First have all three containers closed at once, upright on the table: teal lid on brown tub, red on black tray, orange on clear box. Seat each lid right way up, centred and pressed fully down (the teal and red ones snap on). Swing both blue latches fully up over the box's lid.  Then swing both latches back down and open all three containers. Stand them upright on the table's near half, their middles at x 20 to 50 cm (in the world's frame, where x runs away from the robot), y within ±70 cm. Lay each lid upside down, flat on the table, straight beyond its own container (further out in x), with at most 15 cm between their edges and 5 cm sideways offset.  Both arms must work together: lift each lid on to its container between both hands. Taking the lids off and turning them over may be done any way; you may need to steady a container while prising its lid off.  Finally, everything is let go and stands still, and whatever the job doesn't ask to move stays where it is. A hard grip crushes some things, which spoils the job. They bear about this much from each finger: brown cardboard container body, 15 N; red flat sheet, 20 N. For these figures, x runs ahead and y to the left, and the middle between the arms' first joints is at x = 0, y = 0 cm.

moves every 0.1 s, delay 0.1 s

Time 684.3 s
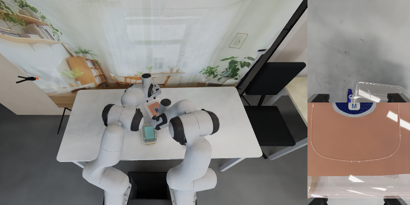C556 R516793403498600504589500545057e540659326 L492788451509599494589495545058e458684351

R507486517508509504500 L534508488495508503500
R507486517508509504500 L532507487496508504500
R507486517508508504500 L531507487496507504500
R506486517508508504500 L529506485496507504500
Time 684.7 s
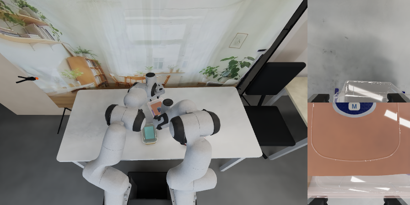C556 R519794403498600505592500540057e541658326 L499788453509599493592495539058e460688353

R505486517508507503500 L526506485495506503500
R504486517508506503500 L524506484495505503500
R504486517508506503500 L523507484495505503500
R504487516508506503500 L522507483496505504500
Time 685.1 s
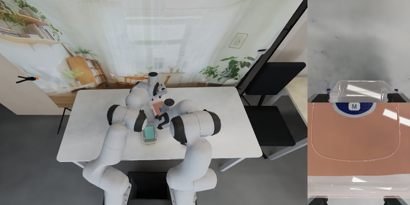C556 R522793403498600505593500536057e541658326 L503788454509599493593495536058e461690353

R503487516508506503500 L521506483496505504500
R502487516508505503500 L519506482496504504500
R500487516508504503500 L516506481496503504500
R499486516507503503500 L514506481495503504500
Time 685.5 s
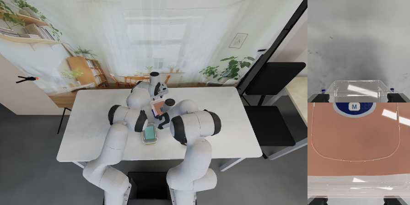C556 R523794403499600505594499534057e542658326 L505789454508599493594495534058e462692354

R499486515507503503500 L513506480495502504500
R499486515507503503500 L512505480496502504500
R498486515507503503500 L512505480496502504500
R498487515507503503500 L512505480496502504500
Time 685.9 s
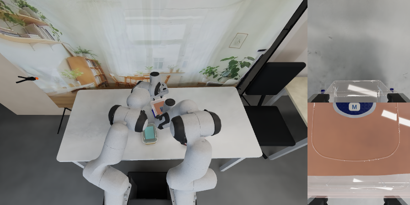C556 R523794404499600505594499534057e542658326 L505789455508599492594495534058e463693354

R498487515507503503500 L512505480496502504500
R499487514507504503500 L514511480496503504500
R499487513507505503500 L516515479496504504500
R499487513508505503500 L516516479496505504500
R498487513508506503500 L516517479496505504500
R498486514508506503500 L516517480496505503500
R498486515508506503500 L516516480497505503500
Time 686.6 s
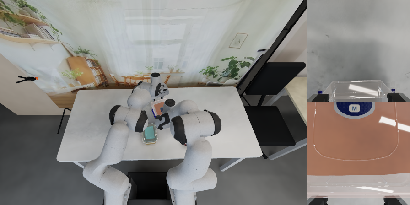C556 R523794402499600505595500532057e542658326 L506791454508599491595495532058e463694355

R498486515508505503500 L515515481497505503500
R498488516508505503500 L514515481497504503500
R499491517508504503500 L514516481498504504500
R499491518509504503500 L513514482498503504500
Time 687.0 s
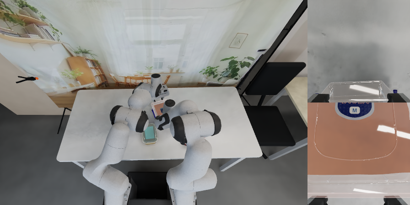C556 R523794402499600505595500530057e542658326 L507794453508599491595496531058e463696355

R499491518509504503500 L513511482498503503500
R499491518508504503500 L513508482498503503500
R499490518508503503500 L512506482498503503500
R499490519508503503500 L512505482498503503500
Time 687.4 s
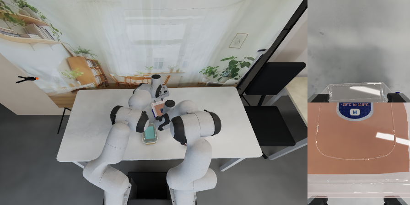C556 R523794401499600505595500530057e542658326 L507796453507599491595496530058e464697356

R499490519508503503500 L512505482498503503500
R499490519508503503500 L512505482498503503500
R499490519508503503500 L512505482498503503500
R499490519508503503500 L512505482498503503500
R500492520508503503500 L513507484498502503500
R501494522508503503500 L513508485498502503500
R501497521508503503500 L513511485498502503500
R500500521507503503500 L512513484498502503500
R500503520507502503500 L512515484498502503500
R500504521507502503500 L512515484498502503500
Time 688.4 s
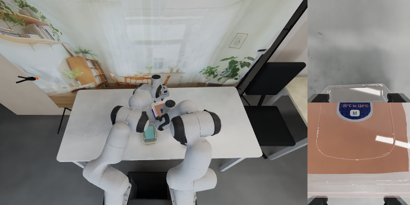C556 R523795402498600506595500530058e542658326 L507797454507599490595496530058e464698356

R500505521507502502500 L512515485498502503500
R501505521507502502500 L513514485498502503500
R500506521507502502500 L513514485498502503500
R500506522507503502500 L512514485499502503500
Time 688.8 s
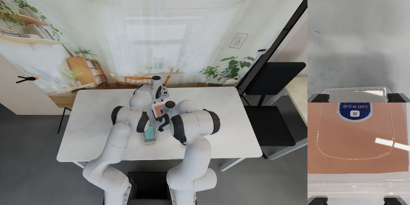C556 R523797401498600506595500530058e541660328 L507800453507599490595496530058e464699357

R500503522507502502500 L512512485499502503500
R499501521507503502500 L512512485499502503500
R499499521507503502500 L512512485498502503500
R499497521507503502500 L512512485498502503500
